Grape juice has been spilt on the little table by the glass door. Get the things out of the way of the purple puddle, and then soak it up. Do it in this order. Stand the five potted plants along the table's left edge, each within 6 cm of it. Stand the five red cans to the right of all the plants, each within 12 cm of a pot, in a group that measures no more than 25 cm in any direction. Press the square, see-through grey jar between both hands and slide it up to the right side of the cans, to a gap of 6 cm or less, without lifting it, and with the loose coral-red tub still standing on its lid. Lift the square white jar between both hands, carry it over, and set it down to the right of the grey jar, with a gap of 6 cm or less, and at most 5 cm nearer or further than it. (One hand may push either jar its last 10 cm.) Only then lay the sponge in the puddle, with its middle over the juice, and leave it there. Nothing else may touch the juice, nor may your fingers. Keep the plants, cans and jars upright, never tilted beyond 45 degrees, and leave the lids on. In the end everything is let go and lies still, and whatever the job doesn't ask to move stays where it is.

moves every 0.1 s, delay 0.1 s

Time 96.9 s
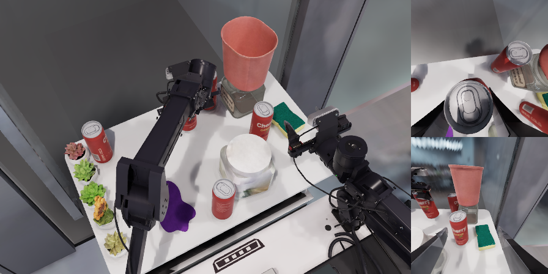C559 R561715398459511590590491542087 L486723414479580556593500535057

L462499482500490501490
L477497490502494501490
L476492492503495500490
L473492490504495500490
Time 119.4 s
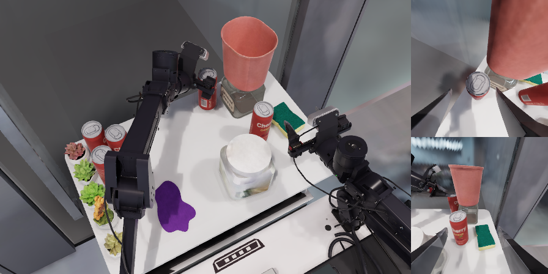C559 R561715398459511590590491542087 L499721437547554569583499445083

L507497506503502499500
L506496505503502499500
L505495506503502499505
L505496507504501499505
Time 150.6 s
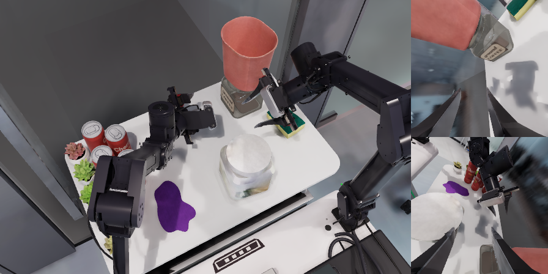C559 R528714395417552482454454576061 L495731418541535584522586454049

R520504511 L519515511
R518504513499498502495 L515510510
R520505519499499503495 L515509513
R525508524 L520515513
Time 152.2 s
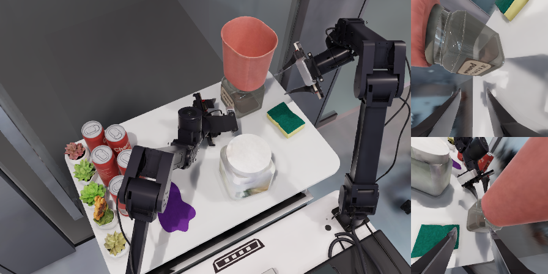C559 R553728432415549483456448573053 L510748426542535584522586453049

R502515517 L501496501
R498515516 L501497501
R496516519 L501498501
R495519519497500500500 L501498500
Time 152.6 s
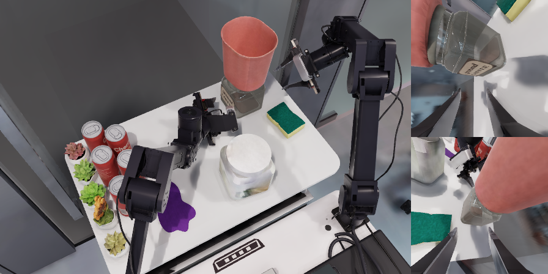C559 R553735441415550483456448573052 L510747426542534584522586454049

R495515514497500501500 L501498500
R495511511497501501500 L501498500
R495509508496501501500 L501498500
R495507507496501501500 L501498500
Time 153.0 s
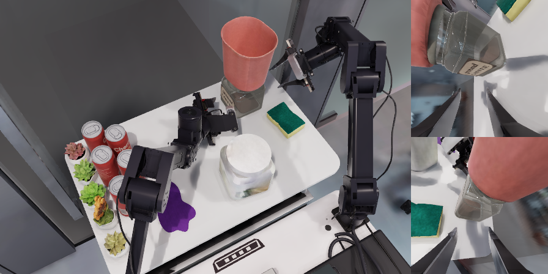C559 R552741448415550483455448573052 L510747426542534584522586454049

R495505504497501501500
R497502501496501501500
R497502502497501501500
R497504502497501501500
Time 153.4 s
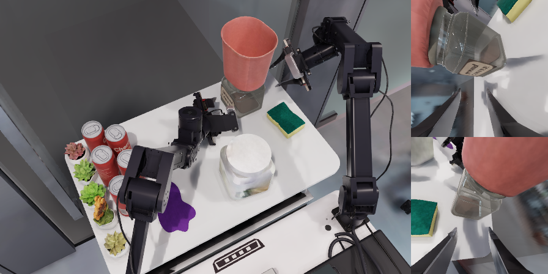C559 R551743450415550483455448573052 L510747426542534584522586454049

R496505502497500501500
R496504503497500501500
R497502501496501501500
R498500498496501501500
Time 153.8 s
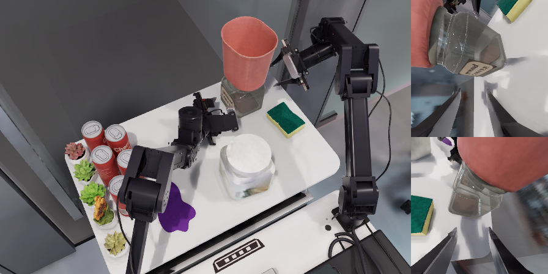C559 R550745452415550483455448573052 L510747426542534584522586454049

R499499497496501501500
R499499497497501501500
R499499497497501501500
R499498498497500501500
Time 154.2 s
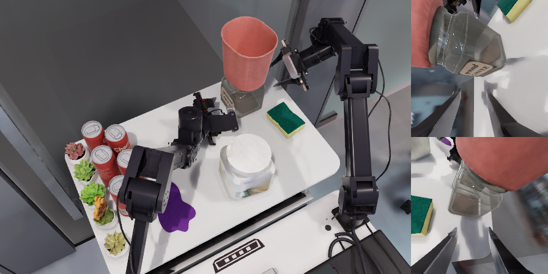C559 R550746452415550483455449573052 L510747426542534584522586454049

R499497498
R499498497497500501500
R499500496497501501500
R499500496497501501500
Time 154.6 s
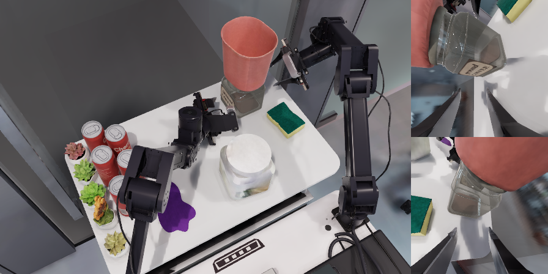C559 R550745453415550483455449573052 L510747426542534584522586454049

R499498497
R499495498
R499496498
R499495498
R499495498
R499495498
R499495498
R499495498
R499496498
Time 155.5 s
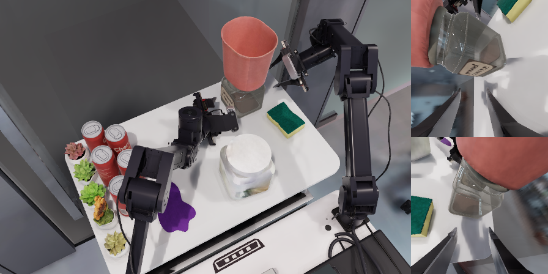C559 R550746452415549483456449574052 L510747426542534584522586454049

R499497499
hold
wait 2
R495501497 L503501505
R489503496 L507503509
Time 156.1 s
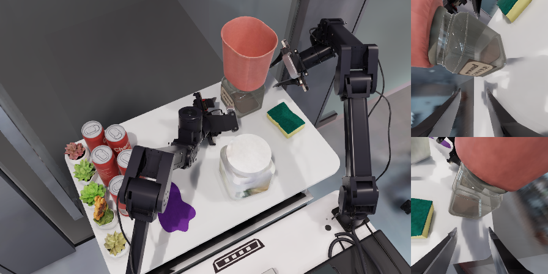C559 R549745452414549482456450575052 L510747426542534584522586455049

R483505495 L511506513
R481506494 L513512512
R481505494 L513513511497501501500
R482504495 L513511511
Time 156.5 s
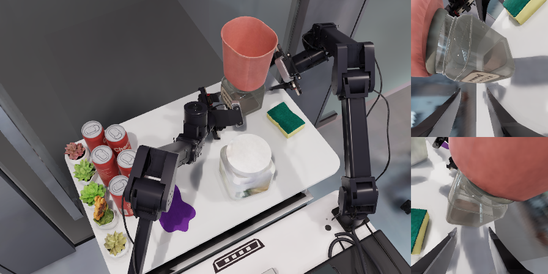C559 R543747449415549482456451575052 L515746431542532585522587456049

R487502496500500501500 L513507505498502500500
R491500496499499501500 L514506498499503500500
R493500494497499502500 L515504495499505499500
R490499492496498503500 L520502494500507498500
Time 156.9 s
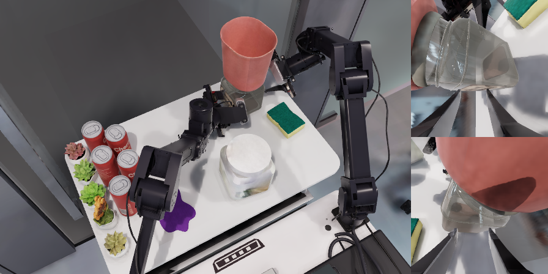C559 R539748447415549482456450575052 L517747433543533584522587455049

R491499492496499503500 L520502494500507499500
R491499493497499503500 L519502494500507499500
R486500491497498503500 L514502492499506499500
R482500489497498503500 L511502490499505500500
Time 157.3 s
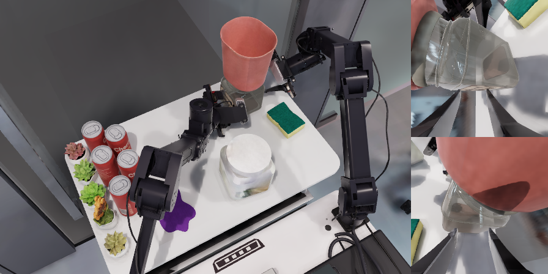C559 R540747447414548482456451576052 L517747433543532584522587455049

R476499485497497504500 L504502487499504500500
R471499483497496504500 L499499486499503501500
R467498480497496505500 L494497484499502501500
R465498478497496506500 L492496483500501502500
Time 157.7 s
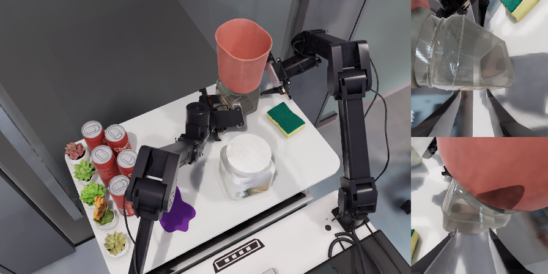C559 R535748445414547480456452576052 L513749430540535585522586454049

R465497477497496506500 L491494482501501502500
R465497477497496506500 L491493482501501502500
R466496476497496506500 L492492482501501501500
R466496475497496507500 L492491482501501501500
